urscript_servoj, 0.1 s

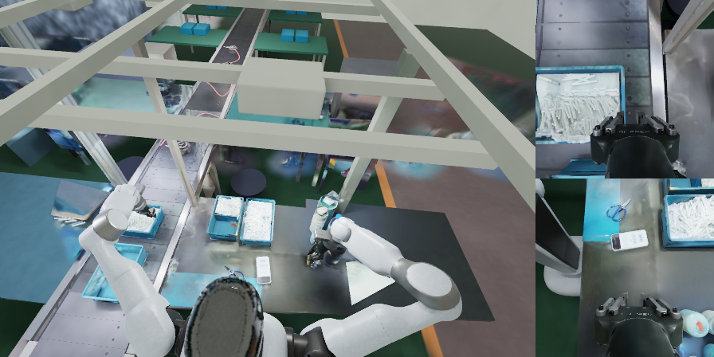R joints -110 -38 53 107 52 -14 -50, 400 -251 211, 0 31 -95, 100 2 1, 26. L joints -48 -43 148 -50 -118 41 32, 559 616 151, 22 2 -98, 0 -100 -2, 23. Camera -64 -66 1298, 65 5 -76, 10 -99 3
servoj([-1.9113, -0.6627, 0.9260, 1.8604, 0.9001, -0.2496, -0.8800]) # right
rq_move(191) # right
servoj([-0.8397, -0.7431, 2.5792, -0.8739, -2.0516, 0.7069, 0.5634]) # left
rq_move(198) # left

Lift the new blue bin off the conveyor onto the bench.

rq_move(189) # right
servoj([-0.8139, -0.7391, 2.5845, -0.8387, -2.0378, 0.7050, 0.5916]) # left
rq_move(194) # left
